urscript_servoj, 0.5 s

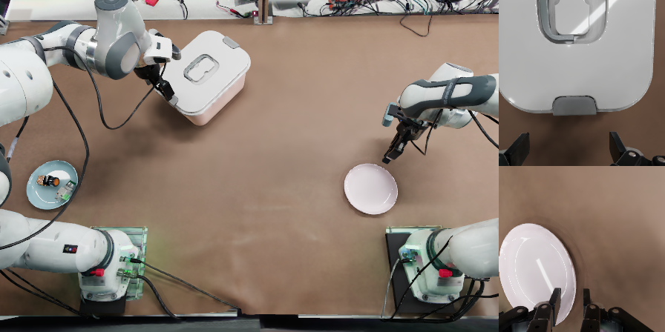R joints 16 4 -8 -150 22 131 -69, 311 -424 65, -41 23 -88, 76 -45 -47, 26. L joints -5 0 -14 -128 0 129 22, 489 344 217, 0 1 -100, -67 -74 0, 84. Camera -46 37 1051, 32 2 -95, 0 -100 -2
servoj([0.2758, 0.0712, -0.1389, -2.6176, 0.3817, 2.2798, -1.2123]) # right
rq_move(176) # right
servoj([-0.0936, 0.0066, -0.2438, -2.2285, -0.0082, 2.2458, 0.3865]) # left
rq_move(2) # left

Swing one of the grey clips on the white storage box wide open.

servoj([0.2865, 0.0945, -0.1342, -2.6350, 0.4113, 2.3211, -1.2340]) # right
rq_move(175) # right
servoj([-0.0944, 0.0251, -0.2442, -2.2390, -0.0069, 2.2744, 0.3817]) # left
rq_move(0) # left
